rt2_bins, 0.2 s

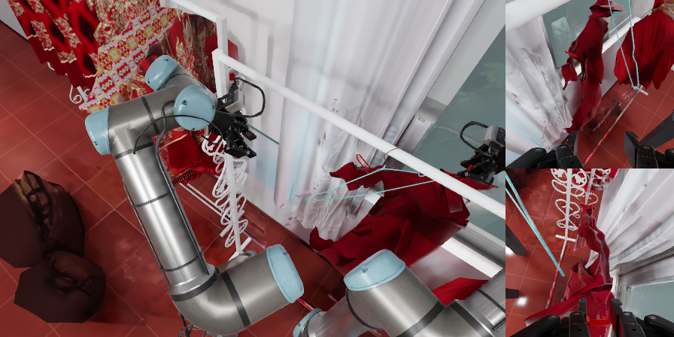R 581 -280 1616, 16 32 -94, 99 1 17, 29. L 332 255 1672, 29 -52 -80, -88 -48 0, 54. Camera -127 -2 2360, 48 26 -83, 48 -88 0

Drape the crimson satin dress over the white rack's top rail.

0 128 128 128 128 128 127 254 127 129 129 128 128 128 97
